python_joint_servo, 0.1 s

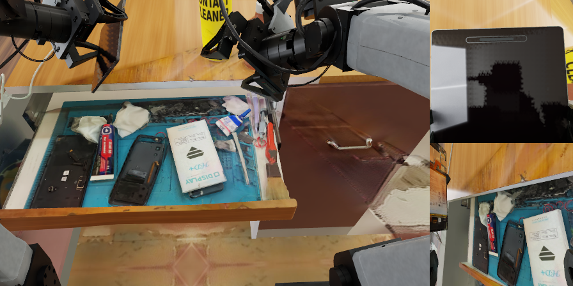R joints 11 76 54 -22 -35 37, 332 -57 207, 47 68 -57, 5 -66 -75, 98. L joints 8 99 76 -25 42 -25, 454 168 202, 58 -60 -56, 1 -68 74, 95. Camera -92 -30 545, 62 0 -79, -3 -100 -2
right.servo_j([0.190, 1.318, 0.937, -0.378, -0.613, 0.642])
right.gripper.move(0.098)
left.servo_j([0.137, 1.734, 1.322, -0.437, 0.742, -0.436])
left.gripper.move(0.095)

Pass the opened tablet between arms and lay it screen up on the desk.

right.servo_j([0.257, 1.296, 0.971, -0.498, -0.318, 0.573])
left.servo_j([0.137, 1.866, 1.569, -0.702, 0.575, -0.205])
left.gripper.move(0.054)
